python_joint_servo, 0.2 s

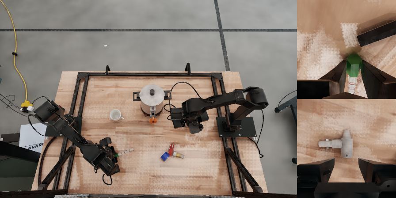R joints 1 92 58 -63 4 -103, 13 -221 70, 7 -12 -99, 22 -97 13, 48. L joints -34 102 52 -32 -18 120, -163 188 14, 15 -30 -94, 93 36 3, 17. Camera -313 0 1017, 45 1 -89, 0 -100 -1
right.servo_j([0.014, 1.601, 1.017, -1.094, 0.064, -1.792])
right.gripper.move(0.048)
left.servo_j([-0.598, 1.772, 0.916, -0.561, -0.311, 2.090])
left.gripper.move(0.017)

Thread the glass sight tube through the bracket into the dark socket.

right.gripper.move(0.049)
left.servo_j([-0.600, 1.750, 0.930, -0.600, -0.311, 2.088])
left.gripper.move(0.000)
